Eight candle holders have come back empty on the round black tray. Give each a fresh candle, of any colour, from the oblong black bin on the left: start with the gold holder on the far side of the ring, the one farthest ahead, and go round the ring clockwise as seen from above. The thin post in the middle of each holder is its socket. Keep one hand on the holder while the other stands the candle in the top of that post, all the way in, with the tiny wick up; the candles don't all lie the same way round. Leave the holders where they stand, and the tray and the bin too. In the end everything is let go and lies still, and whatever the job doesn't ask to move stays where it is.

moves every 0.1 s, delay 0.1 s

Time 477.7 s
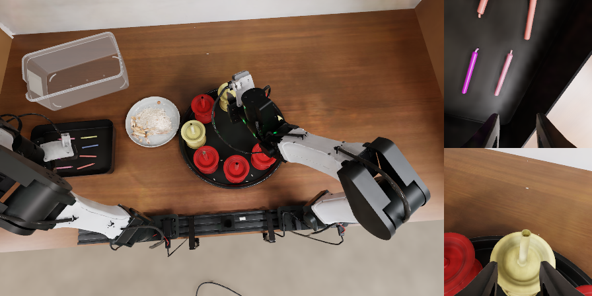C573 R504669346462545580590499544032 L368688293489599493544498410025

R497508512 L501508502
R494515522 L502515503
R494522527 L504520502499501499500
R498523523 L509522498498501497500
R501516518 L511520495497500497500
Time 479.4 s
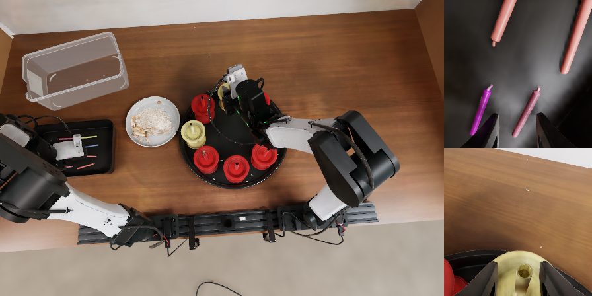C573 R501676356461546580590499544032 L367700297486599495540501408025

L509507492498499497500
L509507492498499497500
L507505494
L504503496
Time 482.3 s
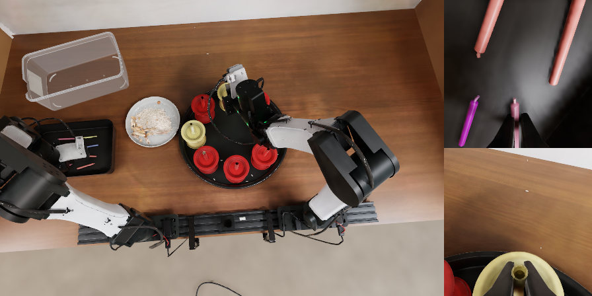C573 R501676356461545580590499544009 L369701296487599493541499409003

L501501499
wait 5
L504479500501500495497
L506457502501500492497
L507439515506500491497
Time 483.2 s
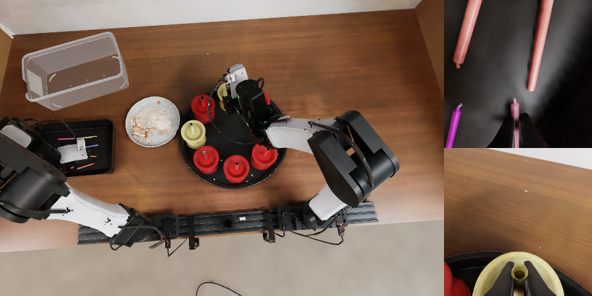C573 R501676356462545581590500543009 L373700293496599487541490409003

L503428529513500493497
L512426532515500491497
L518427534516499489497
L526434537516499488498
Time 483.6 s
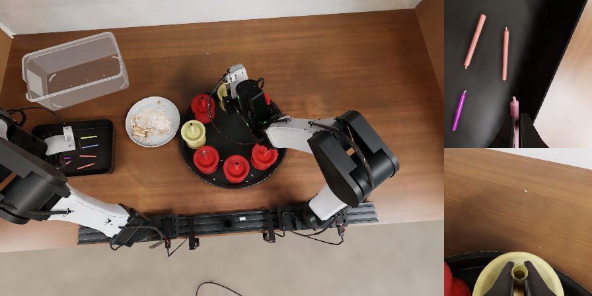C573 R501676356462545581590500543009 L379682295514598487539482410001

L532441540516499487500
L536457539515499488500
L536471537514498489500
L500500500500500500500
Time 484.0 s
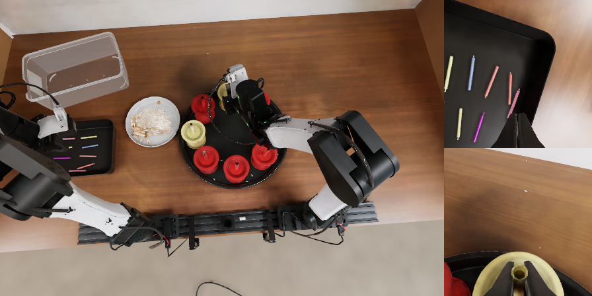C573 R501676356462545581590500543009 L390667303530595494536483408000

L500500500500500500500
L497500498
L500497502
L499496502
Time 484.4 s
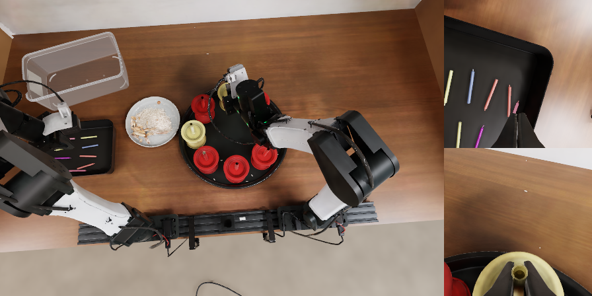C573 R501676356462545581590500543009 L392668303533594493536480409000

L499496502
L495508500503502508524
L492519498504504514524
L489525494504505520515
L490522492503506522500
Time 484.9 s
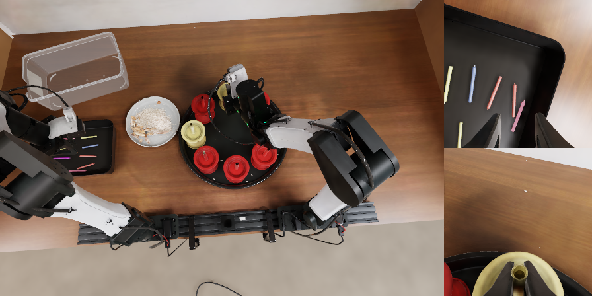C573 R501676356462545581590500543009 L391675303526596494536485408023

L493509494502504516500
L492508494501504515500
L489510497502504516500
L490511496502504516500
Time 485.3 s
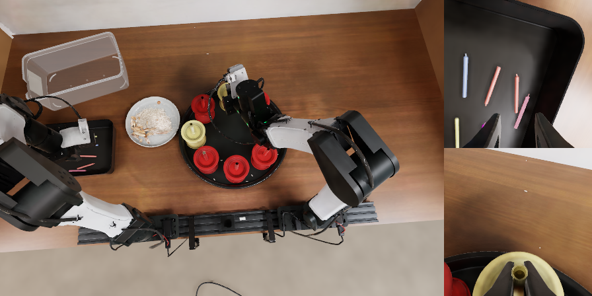C573 R501676356462545581590500543009 L390682301511599494533491406023

L492503497501503512500
L492500499502503511500
L491500502503503511500
L493501501503503511500
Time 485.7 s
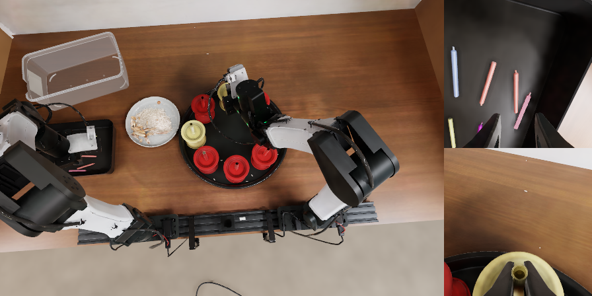C573 R501676356462545581590500543009 L389687299501600494532494405023

L493500500502503510500
L493499501502503510500
L492498502503503510500
L493499502503503509500
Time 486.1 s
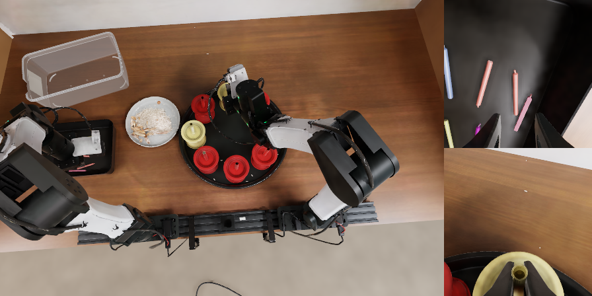C573 R501676356462545581590500543009 L388691298495600494531496405023

L493496503502502508500
L494494504502502506500
L494492505503502505500
L494492505503502505500
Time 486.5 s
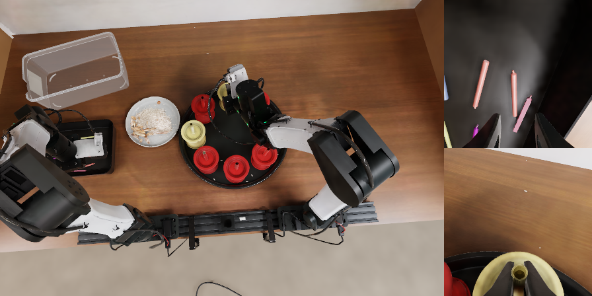C573 R501676356462545581590500543009 L387692297491599494530497405023

L495492505503502505500
L495491505503502505500
L496492504502502503500
L498496502
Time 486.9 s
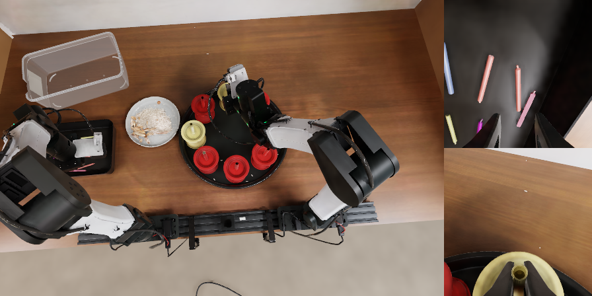C573 R501676356462545581590500543009 L387691298488599496530499405023

L498498502
L498498502
L499498502
L499498502
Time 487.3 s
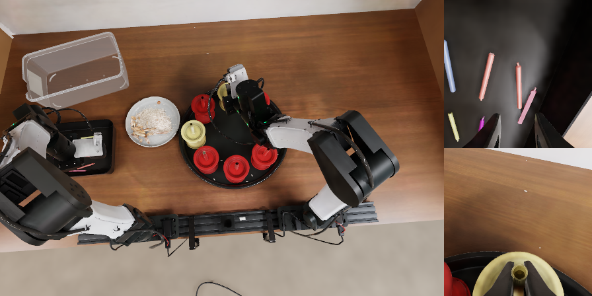C573 R501676356462545581590500543009 L386690298488599496529500404023

L499498502
L498498502
L498498502
L499498502
L499498502
L499499502
L499499502
L499499501
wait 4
L501510499
L501517499500499500500
L505523496498498499500
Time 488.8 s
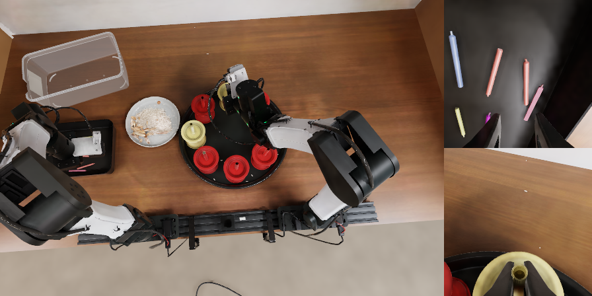C573 R501676356462545581590500543009 L385690300485599499528503404023

L510528489495498496500
L511529488494498495500
L510526488494498496500
L509524488494498496500
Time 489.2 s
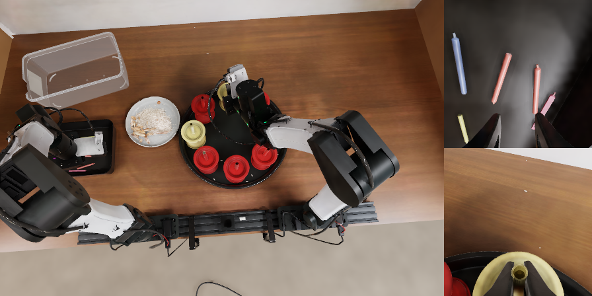C573 R501676356462545581590500543009 L384694301484599500528504404023

L509523488495498496500
L510523488495497496500
L510523487495497496500
L510520487495497496500
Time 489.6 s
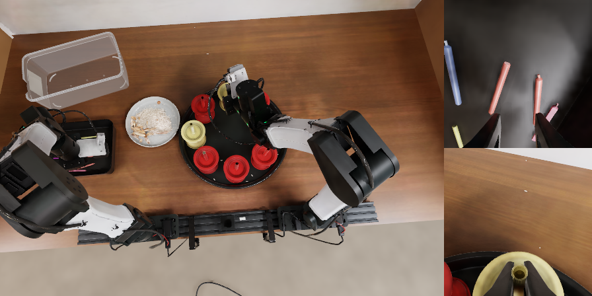C573 R501676356462545581590500543009 L385697301484599499529504404023

L510517488495498496500
L509515488495498496500
L509515489495498496500
L509514489495499496500
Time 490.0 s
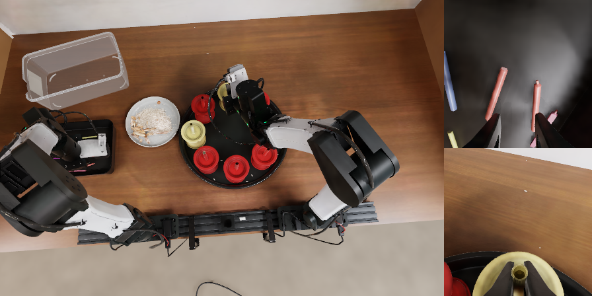C573 R501676356462545581590500543009 L385698301485599499530504405023

L509514489495499497500
L507511491496499498500
L504506494
L501502498
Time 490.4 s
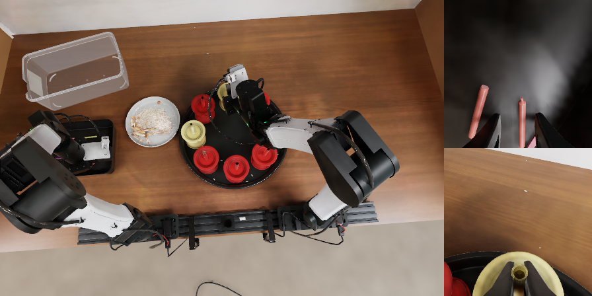C573 R501676356462545581590500543009 L387701298487599495530499405023

hold
hold
L500501499500500500477
L500501499500500499477
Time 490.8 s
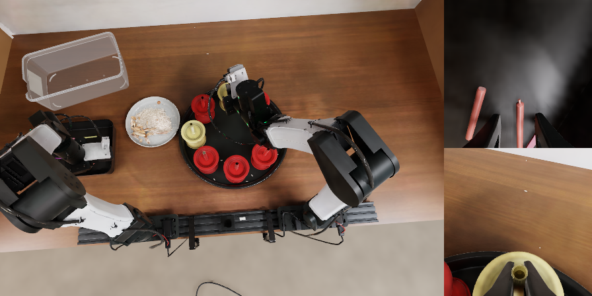C573 R501676356462545581590500543009 L387701298487599495531499405015

L501501499500500499493
hold
hold
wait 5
L504478502501500494498
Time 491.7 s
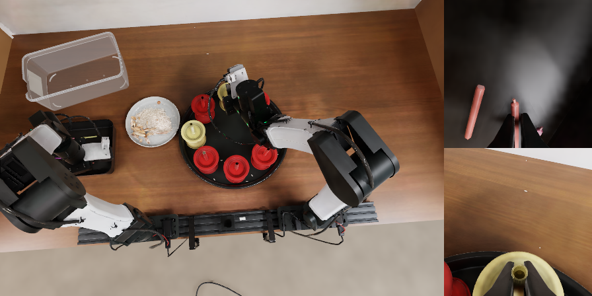C573 R501676356462545581590500543009 L387701298486599494531499405003

L507455503501500490498
L510437516506500487498
L508427529512499488498
L517427532513499485498
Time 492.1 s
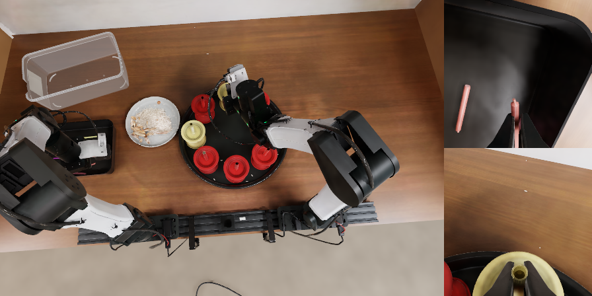C573 R501676356462545581590500543009 L393691296504599488530487405003

L524430533513498483498
L532439536513498482498
L539448538512498480498
L543465537510498481498
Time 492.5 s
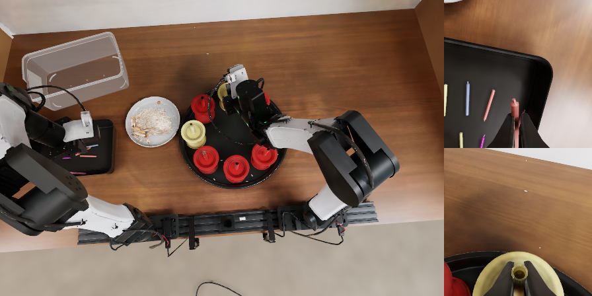C573 R501676356462545581590500543009 L401670303524597495529488405003

L542477535509497483498
L542482532507497484498
L529484524506496488498
L529484524506496488498
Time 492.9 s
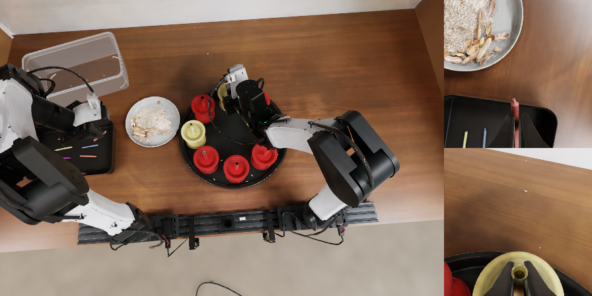C573 R501676356462545581590500543009 L414665312541591500527487405003

L533484524506497488498
L540483527505498486498
L531484522505497489498
L530484523505496488498
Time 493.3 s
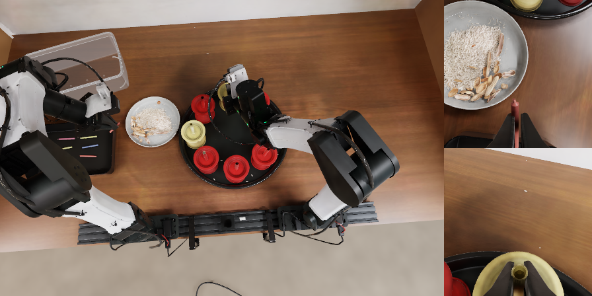C573 R501676356462545581590500543009 L424664318552585502526486404003

L533484525505497487498
L540484528505498485498
L530485524505497488498
L530483525506496487498
